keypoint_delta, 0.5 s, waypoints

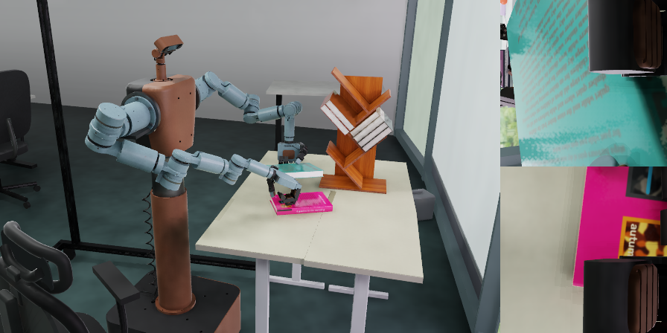R 125 812 1828, -41 91 4, -90 -41 17, 42, tips -75 -72 110, -79 -123 116, -56 -134 113, -14 -82 63, 5 -92 54. L 221 778 2110, 5 2 -100, -36 93 0, 20, tips -65 85 94, -74 119 110, -50 129 109, -12 83 62, 8 92 53. Camera 856, 0 34 94, 100 0 0

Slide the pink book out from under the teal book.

R494503486503501499493496502t500500500m500500500r500500500l500500500 L500500500503493500497507500t500500500i500501500m500501500r500500499
